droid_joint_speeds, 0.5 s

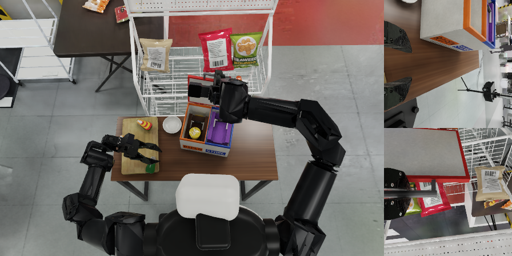R joints -125 -23 110 -101 -78 67 -14, 632 -68 393, 79 3 -62, 61 -14 78, 13. L joints -22 47 -29 -73 18 -14 -85, 377 203 97, -16 -85 -50, -98 18 0, 47. Camera 9 43 1347, 38 0 -93, -3 -100 -1

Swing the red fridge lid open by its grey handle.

[0.01, 0.00, 0.01, 0.01, 0.02, -0.02, -0.01, 0.57, 0.00, 0.00, 0.00, 0.00, 0.00, 0.00, 0.00, 0.51]
